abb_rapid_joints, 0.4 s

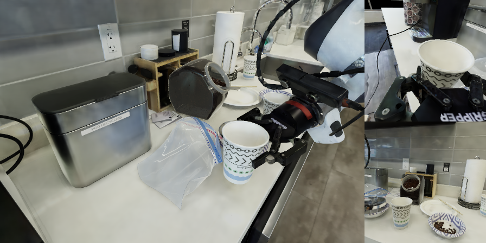R joints 3 -12 16 -163 99 116 27, 313 309 132, 4 93 -35, 100 -3 4, 77. Camera 84 562 408, 75 -38 -54, -45 -89 1
MoveAbsJ [3.0,-11.7,15.6,-163.1,99.2,115.6,27.4], vmax, fine, tool0;
g_MoveTo 77.3;

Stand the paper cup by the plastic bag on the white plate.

MoveAbsJ [2.6,-12.7,15.1,-163.8,96.6,113.7,29.8], vmax, fine, tool0;
